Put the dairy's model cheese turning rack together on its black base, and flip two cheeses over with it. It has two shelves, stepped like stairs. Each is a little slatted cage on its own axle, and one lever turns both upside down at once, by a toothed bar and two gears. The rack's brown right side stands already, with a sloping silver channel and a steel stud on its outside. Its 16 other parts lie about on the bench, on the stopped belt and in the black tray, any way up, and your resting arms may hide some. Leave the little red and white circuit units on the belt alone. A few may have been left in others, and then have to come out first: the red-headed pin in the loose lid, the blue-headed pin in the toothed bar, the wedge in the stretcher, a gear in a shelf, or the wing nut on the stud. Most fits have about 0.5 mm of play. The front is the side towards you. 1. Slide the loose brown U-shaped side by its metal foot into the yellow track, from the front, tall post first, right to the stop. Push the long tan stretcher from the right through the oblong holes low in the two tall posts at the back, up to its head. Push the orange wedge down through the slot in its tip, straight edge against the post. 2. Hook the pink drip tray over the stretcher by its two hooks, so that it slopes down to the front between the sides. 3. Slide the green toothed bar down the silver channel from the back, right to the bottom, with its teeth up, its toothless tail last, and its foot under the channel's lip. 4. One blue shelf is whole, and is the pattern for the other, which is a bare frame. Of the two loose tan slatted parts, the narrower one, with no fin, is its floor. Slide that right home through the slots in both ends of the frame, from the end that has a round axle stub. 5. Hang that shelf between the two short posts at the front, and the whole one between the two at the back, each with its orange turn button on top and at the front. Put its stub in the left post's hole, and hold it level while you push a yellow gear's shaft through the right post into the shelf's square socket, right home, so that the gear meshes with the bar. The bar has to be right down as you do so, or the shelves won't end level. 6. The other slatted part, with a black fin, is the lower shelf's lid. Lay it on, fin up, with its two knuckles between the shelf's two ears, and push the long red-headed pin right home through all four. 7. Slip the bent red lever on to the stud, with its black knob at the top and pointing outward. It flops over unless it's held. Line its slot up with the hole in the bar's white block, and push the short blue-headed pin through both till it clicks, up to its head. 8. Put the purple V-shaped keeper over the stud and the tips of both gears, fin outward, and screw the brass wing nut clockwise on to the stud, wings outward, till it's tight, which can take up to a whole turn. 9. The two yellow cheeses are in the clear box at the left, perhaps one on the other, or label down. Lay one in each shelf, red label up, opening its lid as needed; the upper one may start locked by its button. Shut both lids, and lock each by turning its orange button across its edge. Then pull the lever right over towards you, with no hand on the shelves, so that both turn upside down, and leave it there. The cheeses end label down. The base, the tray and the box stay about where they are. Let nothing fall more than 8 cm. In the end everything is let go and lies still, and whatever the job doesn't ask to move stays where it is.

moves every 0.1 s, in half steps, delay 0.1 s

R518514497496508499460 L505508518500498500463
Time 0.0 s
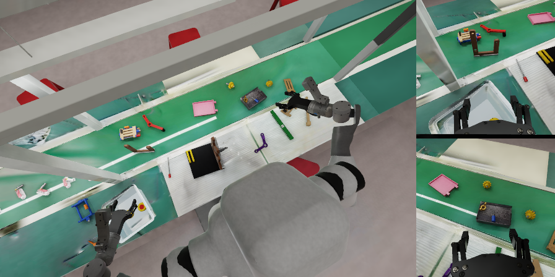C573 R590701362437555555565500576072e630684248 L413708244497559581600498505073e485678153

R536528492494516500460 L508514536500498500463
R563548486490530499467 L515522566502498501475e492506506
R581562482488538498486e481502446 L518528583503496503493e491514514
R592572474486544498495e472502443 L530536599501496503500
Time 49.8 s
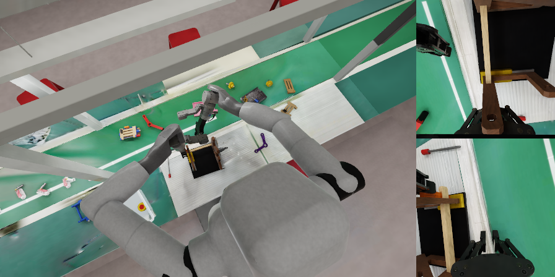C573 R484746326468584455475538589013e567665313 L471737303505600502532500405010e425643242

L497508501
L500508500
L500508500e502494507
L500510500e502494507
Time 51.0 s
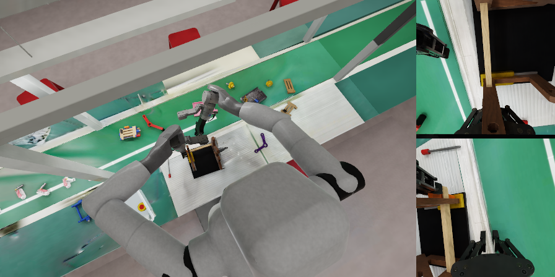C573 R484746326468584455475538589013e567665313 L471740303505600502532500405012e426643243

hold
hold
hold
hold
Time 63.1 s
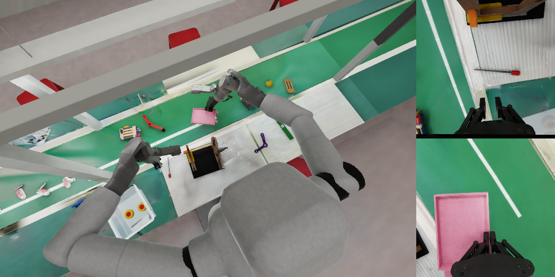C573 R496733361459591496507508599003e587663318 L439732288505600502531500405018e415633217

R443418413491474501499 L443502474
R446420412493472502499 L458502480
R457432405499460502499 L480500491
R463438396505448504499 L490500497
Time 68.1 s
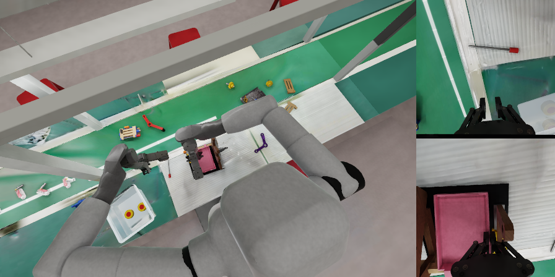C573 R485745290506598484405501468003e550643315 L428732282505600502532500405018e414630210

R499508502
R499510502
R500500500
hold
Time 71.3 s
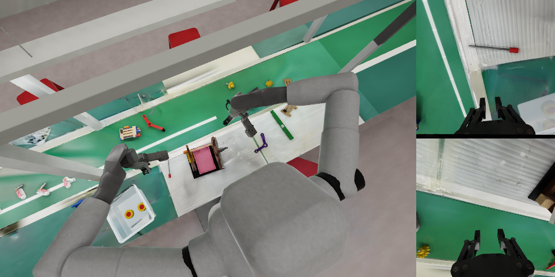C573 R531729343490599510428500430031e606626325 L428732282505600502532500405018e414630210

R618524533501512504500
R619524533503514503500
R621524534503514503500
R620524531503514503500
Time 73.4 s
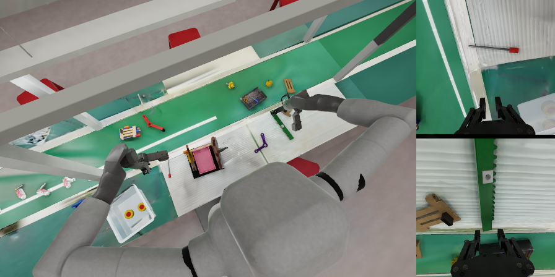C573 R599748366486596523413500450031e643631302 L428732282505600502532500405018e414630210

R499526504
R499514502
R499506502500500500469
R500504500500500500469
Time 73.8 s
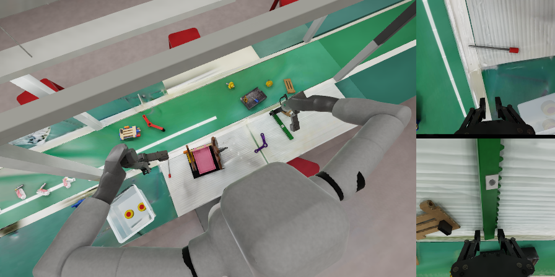C573 R599752367487596523413500450025e641632304 L428732282505600502532500405018e414630210

R500502500500500500482
R500502500500500500482
R500502500500500500482
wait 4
R501476498
R501452498
R501460504
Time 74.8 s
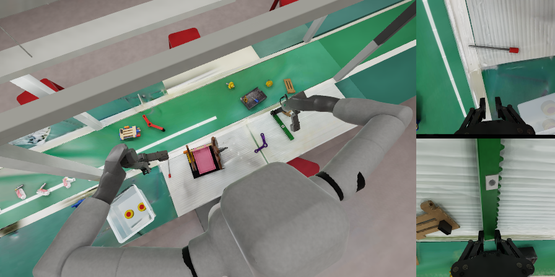C573 R599750366487597522413500450019e641632304 L428732282505600502532500405018e414630210

R496482507
R499496502
R501496503
R499496502
R499496502
R499496502
R499496502
R499496502
R501496503
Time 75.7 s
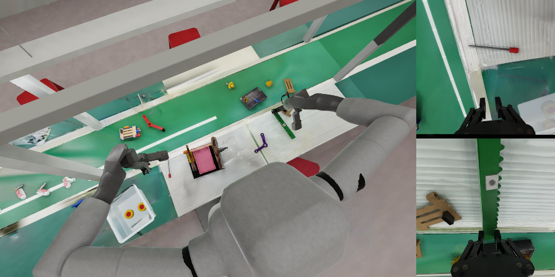C573 R599747366486596523413500450019e643631302 L428732282505600502532500405018e414630210

hold
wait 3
R500504500499500502490
R500508500499500504490
R500512500499502504490
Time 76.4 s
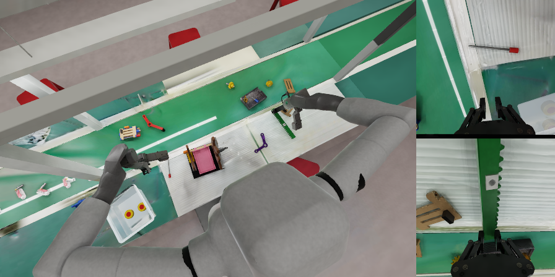C573 R599746367486596523413499450019e643631302 L428732282505600502532500405018e414630210

R501512498
R499512496499500504490
R499514497
R501516496497500503490
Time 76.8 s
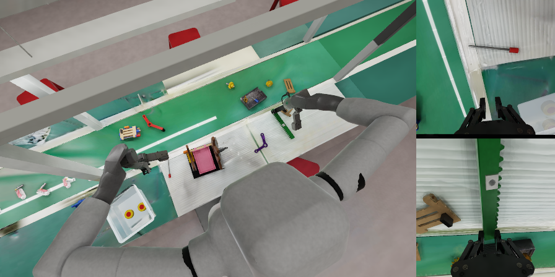C573 R599748367483596522413496451019e643631302 L428732282505600502532500405018e414630210

R499510497
R503510499
R501512498499500504490
R499516496
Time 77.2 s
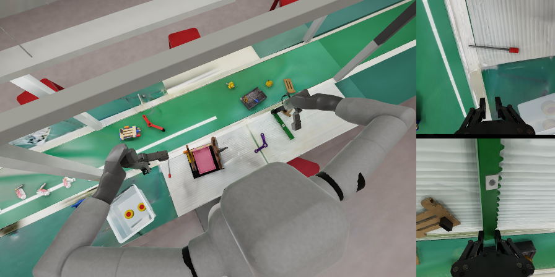C573 R598750367482596521413494451019e642632303 L428732282505600502532500405018e414630210

R503512499
R501510498
R501512498
R499514497
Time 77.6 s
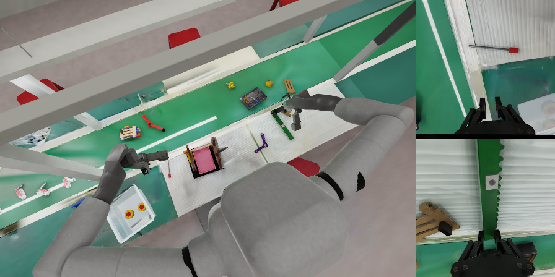C573 R599751367481596521413493451019e641632304 L428732282505600502532500405018e414630210

R499512497
R500500500
R500500500
hold
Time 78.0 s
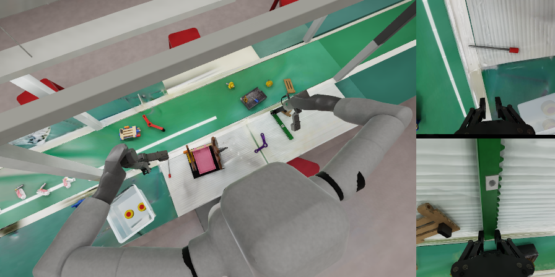C573 R599752367481596521413493451019e641633304 L428732282505600502532500405018e414630210

hold
R500502500500500500514
R500502500500500500511
R498500499500500500509
hold
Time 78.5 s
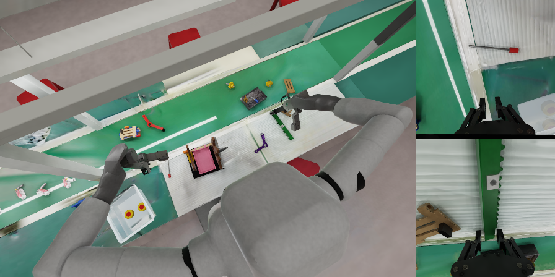C573 R599752367481596521413493451028e641633304 L428732282505600502532500405018e414630210

hold
hold
R499500497501500490500
R499496497502500480500
R490494497502498480500
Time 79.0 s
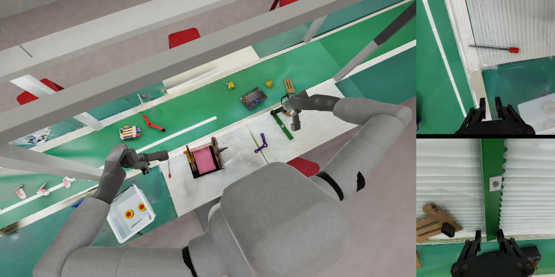C573 R600752367487597522413499451028e640633305 L428732282505600502532500405018e414630210

R490494497502498480500
R493494496502500480500
R490492497502498480500
R492496498502498488500
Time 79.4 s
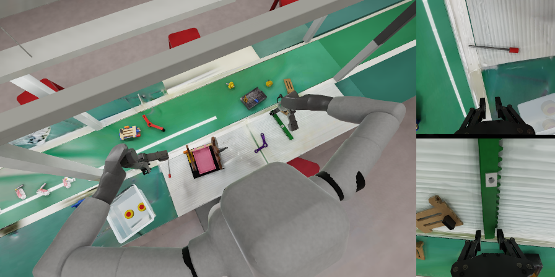C573 R600751366503597523414514451028e638633307 L428732282505600502532500405018e414630210

R492500500
hold
hold
R501504503
R501506504500504500500
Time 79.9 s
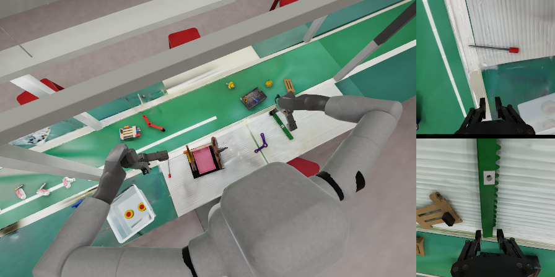C573 R599751366505597524415517451028e637633308 L428732282505600502532500405018e414630210

R501508503
R501508503
R501508503
R500508500
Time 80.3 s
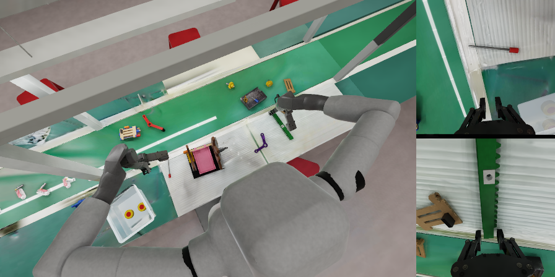C573 R599752367506597524414517452028e636634309 L428732282505600502532500405018e414630210

R500508500
R502508501
R500500500
R500500500
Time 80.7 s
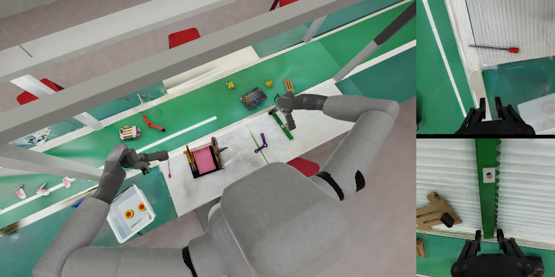C573 R598752367506597524414517452028e635634309 L428732282505600502532500405018e414630210

hold
hold
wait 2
R501500498500500500472
R501500498500500500472
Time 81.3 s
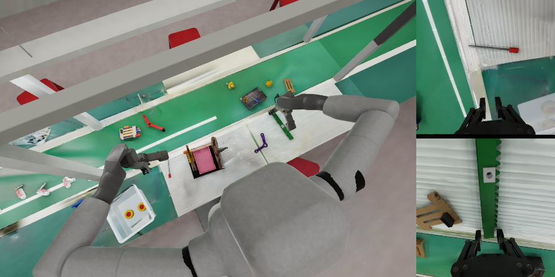C573 R599752367506597524414517452023e636634309 L428732282505600502532500405018e414630211

R500500500500500500483
R500500500500500500483
R500500500500500500483
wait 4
R502480501 L517494514
R502460501 L535488530
R473448500498502514490 L559478552501502498500
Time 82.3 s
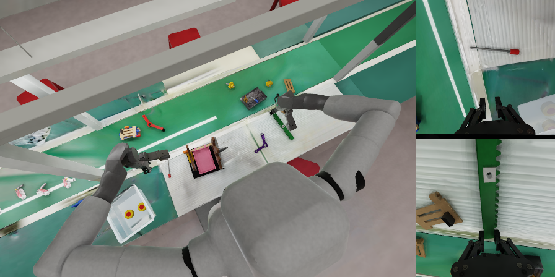C573 R599750367506597523414517452018e636633308 L429732284505600502533500406018e414630213

R444446497495500528490 L574472565
R414446494491498543490 L584466579503502499500
R394448490488498553490 L591462585503500497500
R388446490488498557490 L594462586
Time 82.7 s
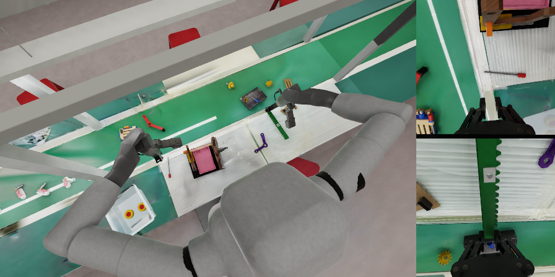C573 R585740364482597516413492451018e640630305 L445726298506600502533500405018e417630227

R389444494488498559490 L597462585504500499500
R389446492488496557490 L603466579e544508585
R390450490489494555490e489524509 L605468573
R389450486489490555490e483532514 L601486534
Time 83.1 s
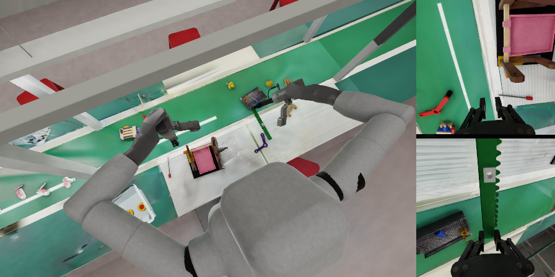C573 R560728362442581506427452451018e640631305 L466718314507600504533502406018e425630244

R389452486488490557490 L590500499498502499500
R390454484489490555490 L565512474496504499500
R390454484491490556490 L543514470496504499500
R388452484493488556490 L517510480
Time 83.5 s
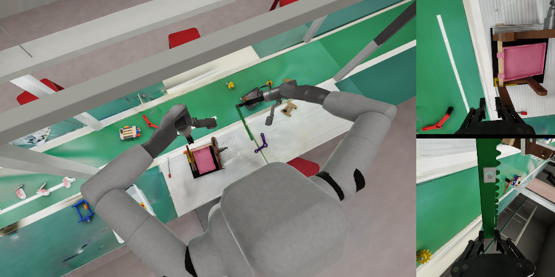C573 R536716358413550495459423452018e633638310 L481718315507600503532501405018e431632252

R388454482495488557490 L506504494
R390454482495490555490 Le503486503
R395458482496490553490 Le503482505
R412468485499494544490e425572506
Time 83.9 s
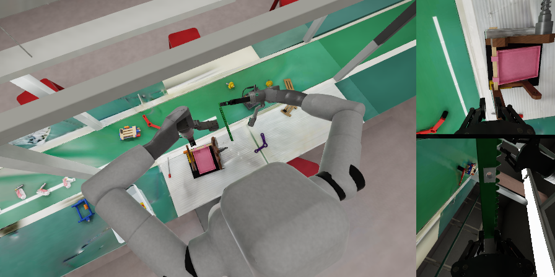C573 R513704355402509485499412453018e620649316 L483719313508600502532499405018e431632253

R431482487500496534490e434566496
R459506491500500519490
R473528492
R491522495
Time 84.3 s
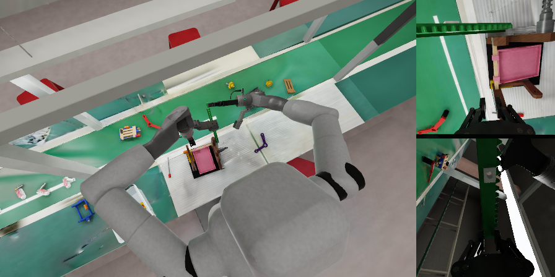C573 R500702352402490482518413454018e608660316 L482719313507600502531500405018e431631253

R497506497
hold
hold
R501504498
R499508497
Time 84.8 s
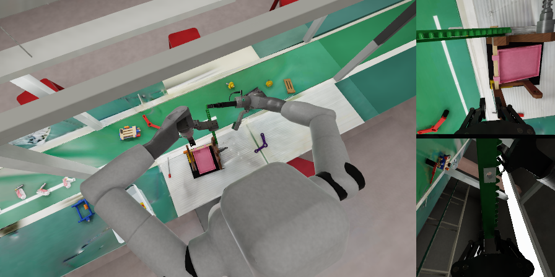C573 R499704351402490482518413454018e606661316 L482719313507600502531500405018e431631253

R499510496501498498490
R499512496
R501510496
R499508496
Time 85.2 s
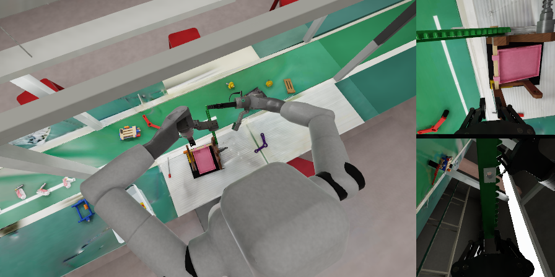C573 R499705351402490482517413453018e606662316 L482719313507600502531500405018e431631253

R502510492
R502510492
R502510494
R502510492e505512491
